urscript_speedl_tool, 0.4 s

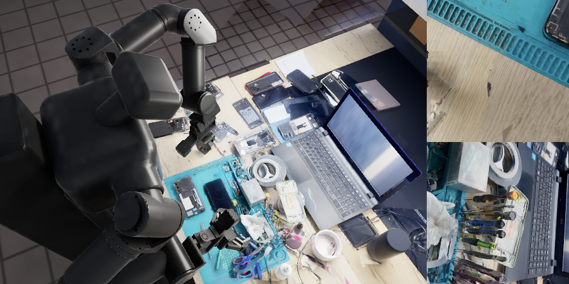R 93 1104 319, 66 60 45, 56 0 -83, 107. L -37 1198 662, -1 100 0, -76 -1 65, 20. Camera 1231, 0 87 50, 100 0 0

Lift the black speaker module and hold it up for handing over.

speedl(in_tool([0.000, 0.000, 0.000, 0.00, 0.00, 0.00]), a=5) # right
rq_move(0) # right
speedl(in_tool([-0.002, 0.000, -0.003, 0.00, 0.00, 0.00]), a=5) # left
rq_move(232) # left
